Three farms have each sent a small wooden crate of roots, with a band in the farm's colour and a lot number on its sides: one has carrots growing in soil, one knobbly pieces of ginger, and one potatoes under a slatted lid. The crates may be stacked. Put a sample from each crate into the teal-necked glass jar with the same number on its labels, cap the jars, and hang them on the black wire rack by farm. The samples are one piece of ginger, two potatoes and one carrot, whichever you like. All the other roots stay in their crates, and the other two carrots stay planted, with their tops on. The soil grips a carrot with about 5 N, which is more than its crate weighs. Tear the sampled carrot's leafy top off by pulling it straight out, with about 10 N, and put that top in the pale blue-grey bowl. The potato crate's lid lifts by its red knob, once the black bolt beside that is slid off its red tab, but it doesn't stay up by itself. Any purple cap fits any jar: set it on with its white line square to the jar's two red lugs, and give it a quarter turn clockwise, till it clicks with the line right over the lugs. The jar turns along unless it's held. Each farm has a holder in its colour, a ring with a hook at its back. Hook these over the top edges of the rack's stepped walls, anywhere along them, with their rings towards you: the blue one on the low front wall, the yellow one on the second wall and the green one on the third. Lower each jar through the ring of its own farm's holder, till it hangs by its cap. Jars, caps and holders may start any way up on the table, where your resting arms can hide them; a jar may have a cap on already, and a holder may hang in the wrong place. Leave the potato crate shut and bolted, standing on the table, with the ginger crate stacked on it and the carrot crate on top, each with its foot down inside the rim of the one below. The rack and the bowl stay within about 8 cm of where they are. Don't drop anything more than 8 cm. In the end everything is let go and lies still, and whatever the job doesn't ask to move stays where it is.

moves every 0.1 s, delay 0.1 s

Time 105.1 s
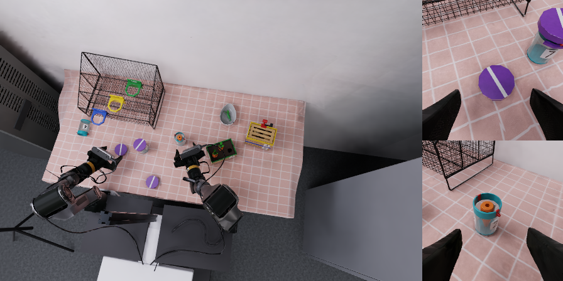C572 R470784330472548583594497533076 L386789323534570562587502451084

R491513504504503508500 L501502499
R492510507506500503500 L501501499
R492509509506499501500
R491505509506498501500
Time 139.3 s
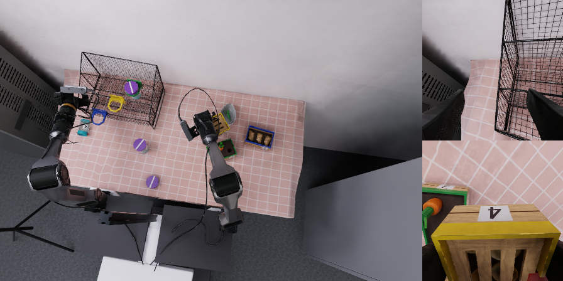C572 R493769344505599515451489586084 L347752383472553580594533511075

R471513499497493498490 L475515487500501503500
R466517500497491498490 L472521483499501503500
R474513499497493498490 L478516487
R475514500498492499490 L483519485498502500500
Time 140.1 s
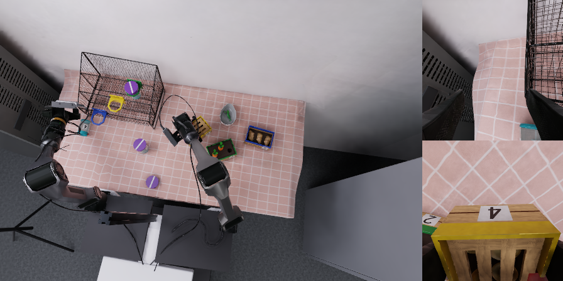C572 R476783343508599508435499576084 L334766371474555579594534507075

R486516502502491501490 L496525477498504494500
R486521504502490501490 L497531472497504492500
R490517502501492500490 L499523479497503494500
R493517500501492500490 L503522479497503493500
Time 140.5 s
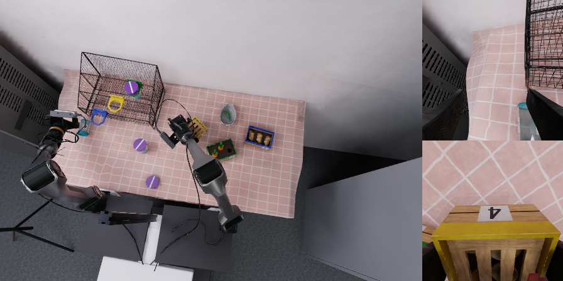C572 R472789343507599509428498570084 L333774363481559579596527502075

R496517500501492500490 L506523476497504491500
R497517501501492500490 L508525474497504490500
R498517501501495500490 L510524474497503489500
R499514501501497500490 L511521478498503489500
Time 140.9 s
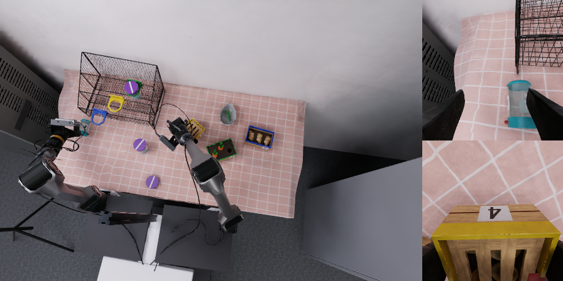C572 R471795343506599510424498565084 L336781355491563577599517498075

R500512501 L511517481498503490500
R500507501 L507512488499502493500
R500503500 L507510490499501494500
L507509491499501494500
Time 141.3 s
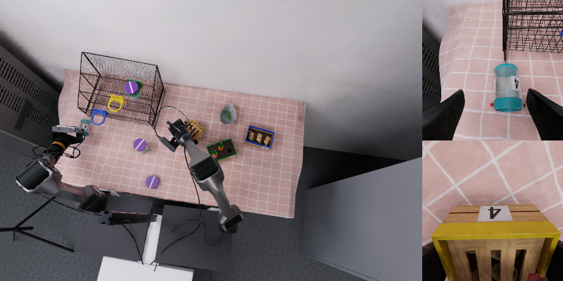C572 R471798344506599510424498565084 L339784351498564577599509495075

L507509491499501494500
L506509493499501495500
L505507494500501496500
L504507497500500497500
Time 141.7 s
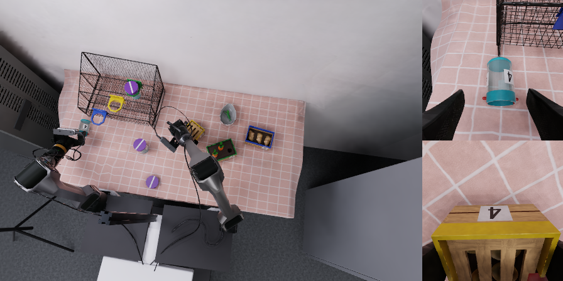C572 R471798343507599510424498565084 L341786349502564577600504494075

R500498501 L504508499500501498500
R500498501 L504509501499501498500
R500497501 L503507501
R500498501 L501504501
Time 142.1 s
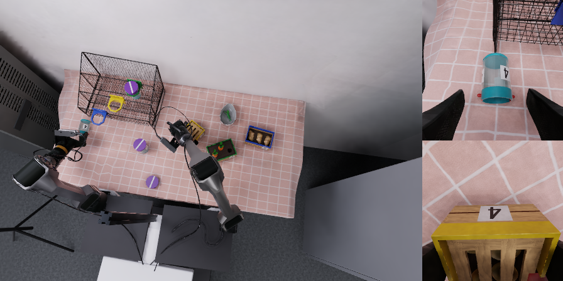C572 R471798343506599510424498564084 L342788348504564576600501494075

R500498501 L501502501
hold
hold
hold
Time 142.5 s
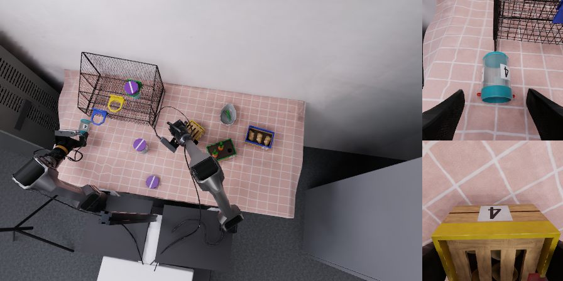C572 R471798343506599511423498564084 L342789348504564576600501494075

hold
hold
hold
R499499500500500500517
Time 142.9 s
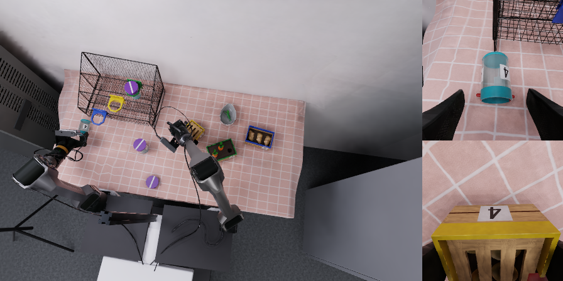C572 R471798343506599511423498564084 L342789348504564576600501494075

R499499500500500500517
R500498500500500500515
hold
R500502499 L501507508
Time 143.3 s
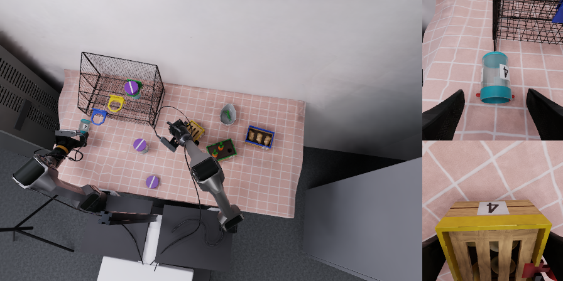C572 R471797344506599512423497564099 L342789348504564576600501494075

R500502498 L503512515
R500502498 L502511515
R500503498 L498508516
R500502499 L495506516
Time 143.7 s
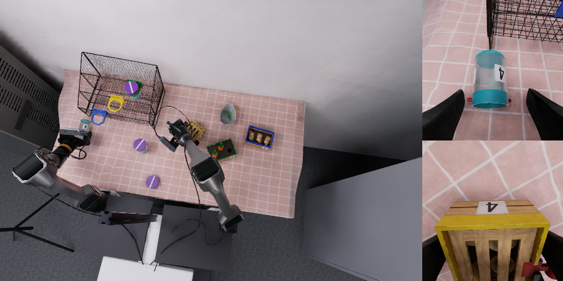C572 R471797344506599512423497564099 L344793352506565576600499493075

R500502499 L495506516
R500502499 L496505514
R500502499 L496503511
R500502499 L496502510
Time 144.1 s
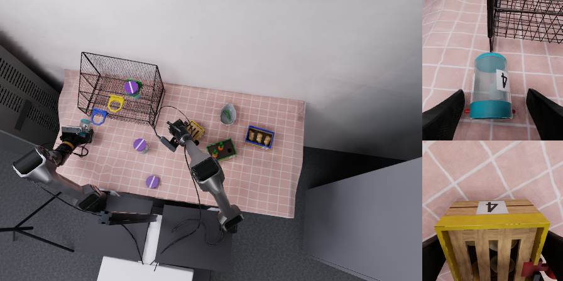C572 R471797344506599512423497564099 L345796355505565576600499494075

R500502499 L496502510
L496502511
L496502511
L496500509
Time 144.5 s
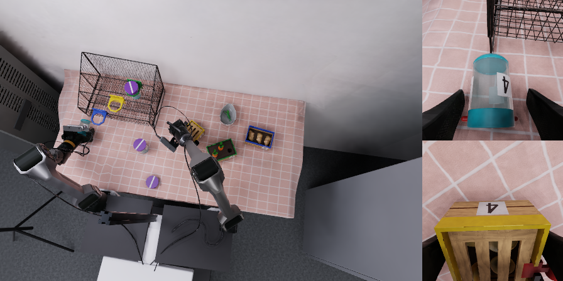C572 R471797344506599512423497564099 L345798357505565576600499494075

L496499507
L496498505
L496497505
L496497504
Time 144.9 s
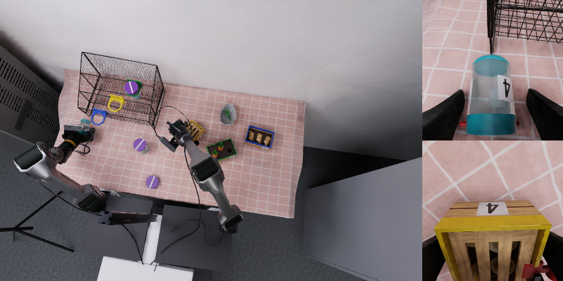C572 R471797344506599512423497564099 L345799358505565576600499494075

L496496504
L496497503
L497498502
hold
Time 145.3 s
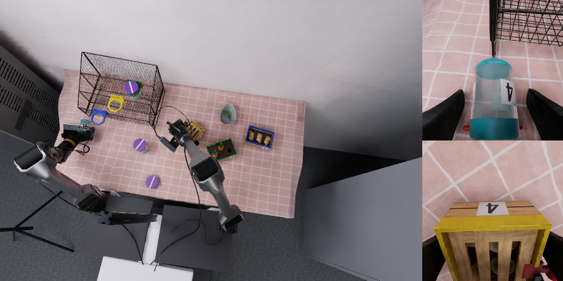C572 R471797344506599512423497564099 L344798359505564576600500494075

hold
hold
hold
L500501499499500500460
L500500499499500500460
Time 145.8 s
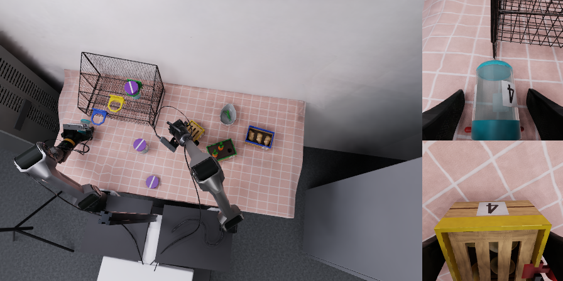C572 R471797344506599512423497564099 L344798359504564576600501494061

L500500499500500500460
L500500500500500500460
L500500500500500500460
L500500500500500500460
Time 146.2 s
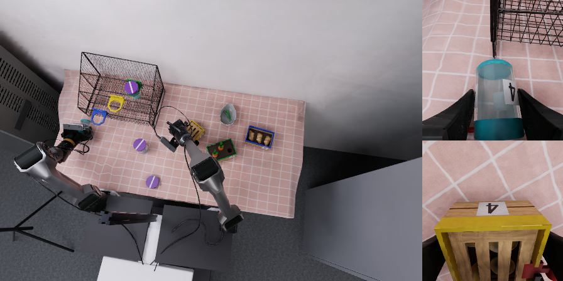C572 R471797344506599512423497564099 L344798359505565576600501493050

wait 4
R499484498 L497482501501498500490
R498469496 L495465502502496500490
R505453500501503501500 L488446505504490502490
R513442505503505502500 L483436507506485504490
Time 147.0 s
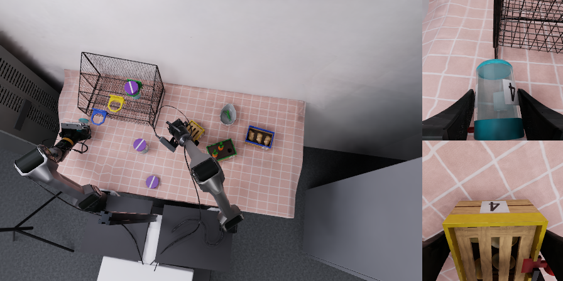C572 R471791343507599511423498564099 L342790359501565576600502497050

R524448511504508503500 L483436506506480505490
R535456515504510503500 L488439504505478505490
R535469514504509503500 L503448504504478501490
R531476511504508502500 L514455505503479497490
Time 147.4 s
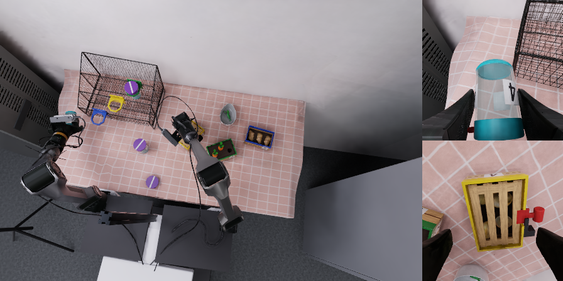C572 R479777348505599515430492571099 L338772361479561577598509519050

R524481508503506502500 L520463505503482495490
R521485506502505502500 L527471504500485492490
R520487505502504501500 L534477503497487490490
R518487504502504501500 L536481502496489489490
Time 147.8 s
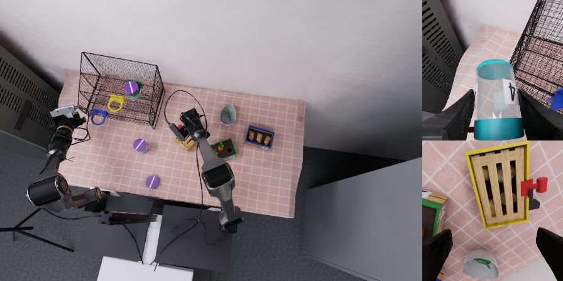C572 R486774350504598518434489575099 L347763363470563571593504536050

R515488503502504501500 L539485498495490487490
R514489502502503501500 L542489494493491485490
R511491501501503501500 L535491494494492486490
R508493500 L536494491494493485490
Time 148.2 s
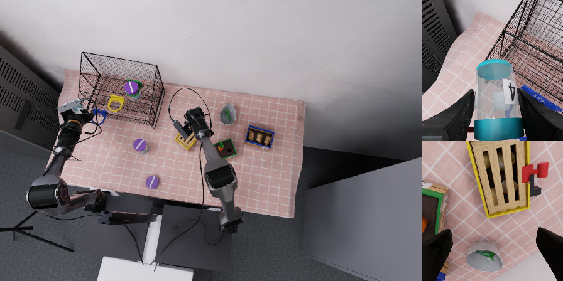C572 R489771352504598520437487577099 L360760362472573563589494546050

R505495499 L539496489493494485490
R503495499 L535496489494496487490
R503495499 L537498488493497486490
R503495499 L539499487492497485490
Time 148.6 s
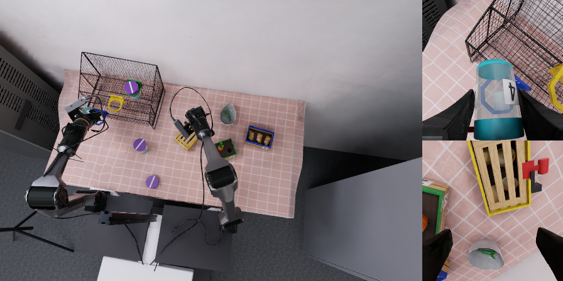C572 R490771352504598520438487577099 L370760359480582554585487552050

R503496499 L537499488493498486490
R502497500 L539500487492498486490
L541502485491499485490
L538501486492499486490
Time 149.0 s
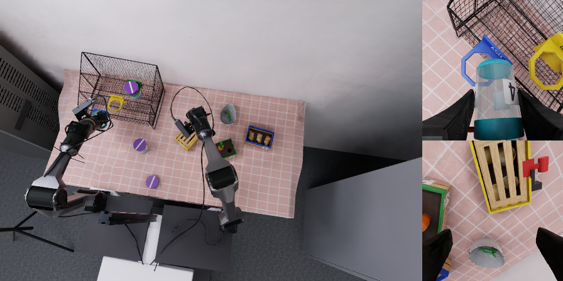C572 R491770352504598520438487577099 L382760355491589546581480555050

L540503485491499486490
L541504484490500487490
L540505485490500488490
L541506483488500487490
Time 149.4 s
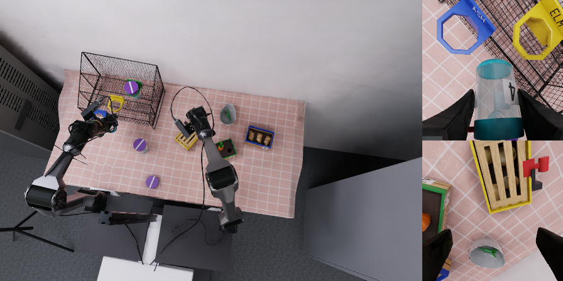C572 R491770352504598520438487577099 L395761350504593536577474558050

L542506482488500487490
L540505482488501488490
L541505481488501488490
L542505480487501488490
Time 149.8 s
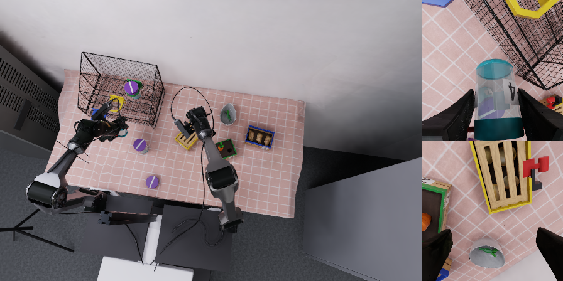C572 R491770352504598520438487577099 L408763343518596523574472561050

L541506480487501489490
L541506478486502489490
L542507477486502490490
L541507477486502490490
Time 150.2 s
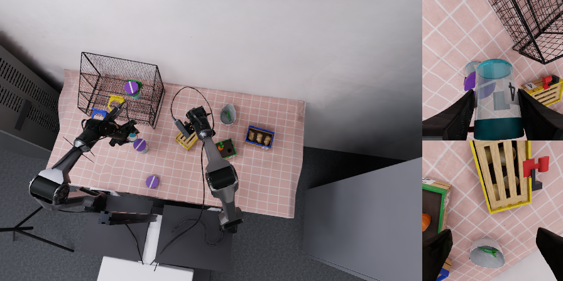C572 R491770352504598520438487577099 L421765337529595509572472564050

L541508475485502491490
L540509474485503492490
L540510473484503493490
L538513471484503494490
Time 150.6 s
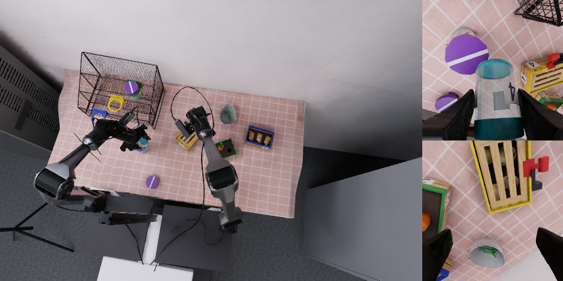C572 R491770352504598520438487577099 L431768331536593496571476566050

L536515469484503495490
L534516468483503495490
L524511477488502496490
L522513476488501497490
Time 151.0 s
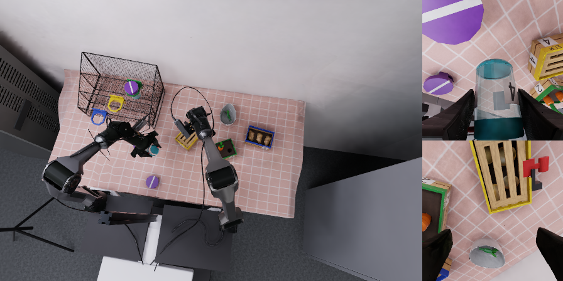C572 R491770352504598520438487577099 L441773323540589480572483567050

L523516473487502498490
L524519470486502498490
L523523469486501499490
L519523471487501499490
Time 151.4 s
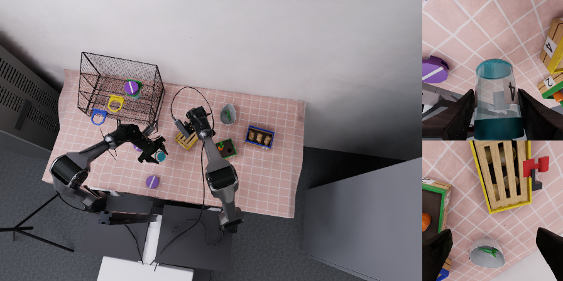C572 R491770352504598520438487577099 L449778316542585469572490568050

L516521475489500499490
L511520481492500499490
L507519486495500500490
L505518489496500500490
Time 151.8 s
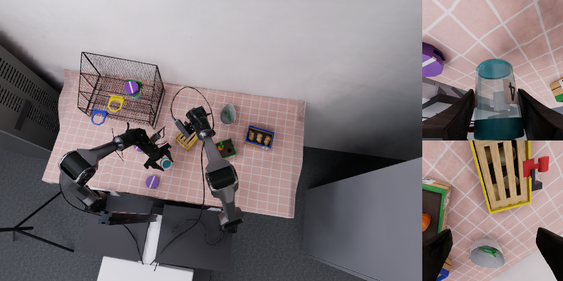C572 R491770352504598520438487577099 L453784310542582461572496569050

L504515490496500500490
L503511491497500500490
L502510493
L501511495
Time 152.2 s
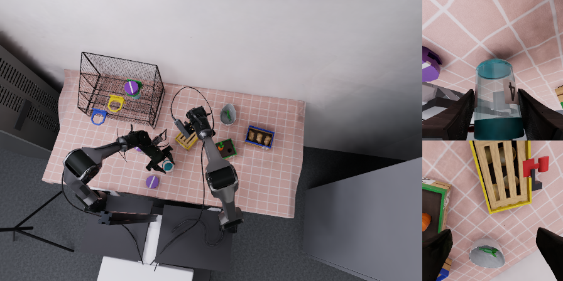C572 R491770352504598520438487577099 L454787309542581460572497569050

L500512495
L500512495
L500510495
L500507495
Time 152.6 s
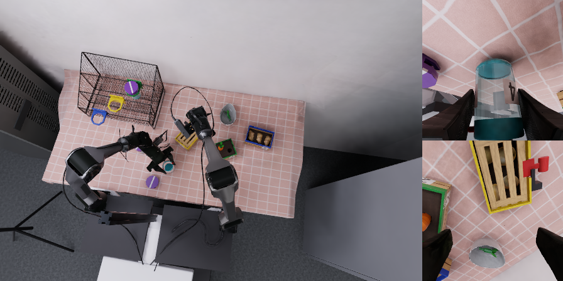C572 R491770352504598520438487577099 L454790309542581460572497569050

L499505495
L499504495
L499503495
L500503495
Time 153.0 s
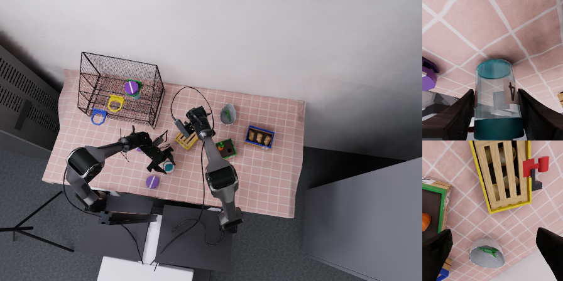C572 R491770352504598520438487577099 L454791308542581460572497569050

L500503495
L500503496
L500502497
hold
hold
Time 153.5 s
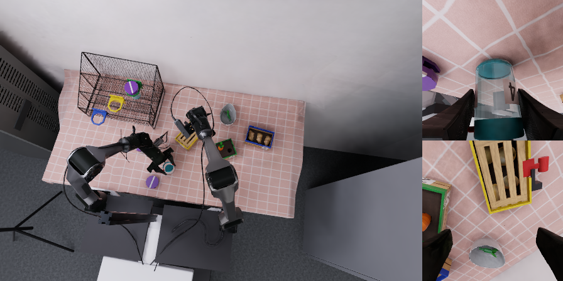C572 R491770352504598520438487577099 L454791307542581459572498569050

hold
hold
R500500500500500500460 L499500500500500500529
R500500500500500500460 L499500500500500500529
R500500500500500500460 L499499500500500500524
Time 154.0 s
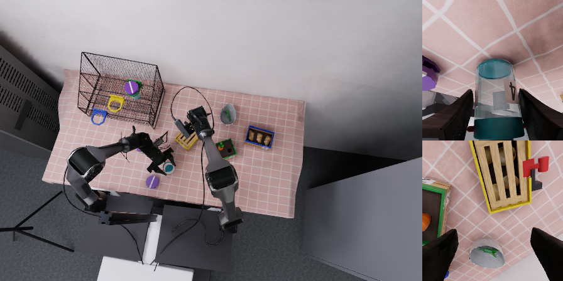C572 R491770352504598520438487577060 L454791307542581458572498569075

R500500500500500500465 L499499501500500500505
R493500501500505502478 L493487508
R486501502499510504492 L486475514
R483502502499512505500 L484470516
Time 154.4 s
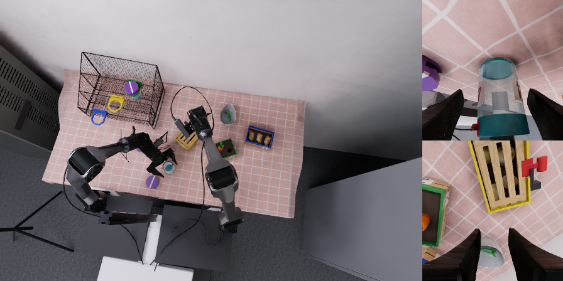C572 R489769353502598521443484581032 L451789308541580457573499569077

R480505501498514506500 L483464521506495502500
R478507500497516507500 L482462524510490505500
R482507500497514506500 L484468521510490506500
R482507500497514506500 L483469524511489506500
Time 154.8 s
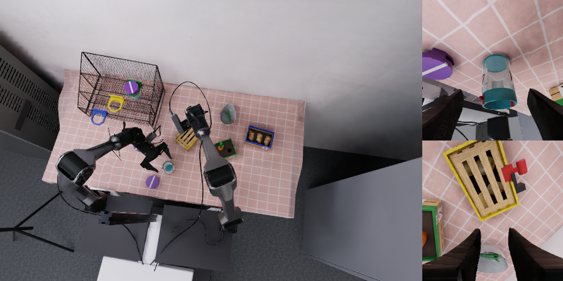C572 R484769354499598520456482588032 L447780314541585466568497573077

R482507500497515506500 L481470527512489507500
R483507500497514505500 L482471527511489506500
R483507500497514506500 L480471531512489507500
R484507500496515506500 L479471533512488507500
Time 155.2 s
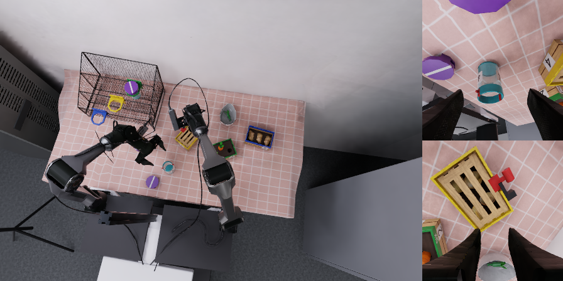C572 R480770355495598519471481594032 L441773321537591480560493580077

R484507500496514506500 L479472533512489506500
R483507501496516506500 L478473535512489506500
R482508500497517507500 L477473536512489506500
R486507500497514505500 L482478528509491505500
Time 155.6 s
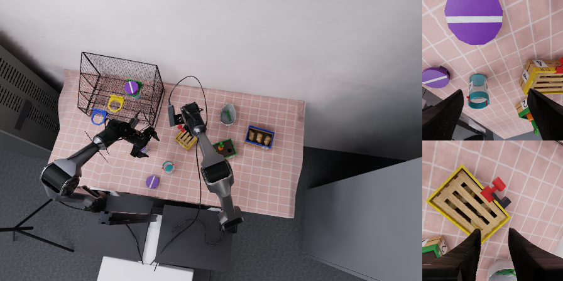C572 R476771355492598517490482598032 L435767331531595494552488585077

R486508500497515506500 L484480526508492504500
R485509501498516507500 L485481525507493504500
R487508501498513506500 L487484521506494503500
R486508503499515507500 L489486519506495503500
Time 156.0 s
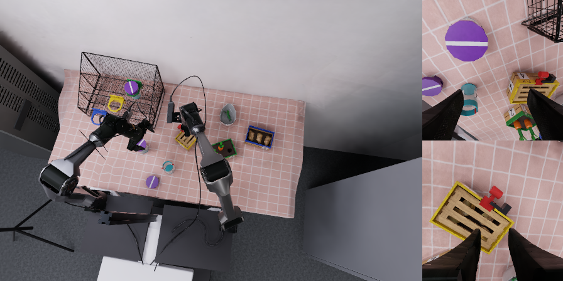C572 R473772355488598517507484598032 L431763337527596502547485587077

R485510502498517507500 L489488517505495502500
R484512503498521509500 L492489513504496501500
R485513502497522509500 L494491509503497501500
R486513502497522510500 L496493506
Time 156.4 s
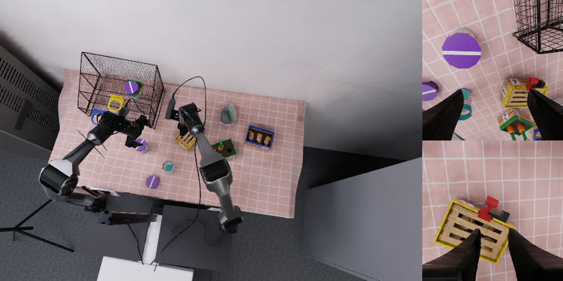C572 R469773356484597518528487595032 L429762340526597505545483588077

R487513503498522510500 L497493505
R490511502499515507500 L497493505
R492510502499515506500 L497493505
R493509502498517507500 L497494504
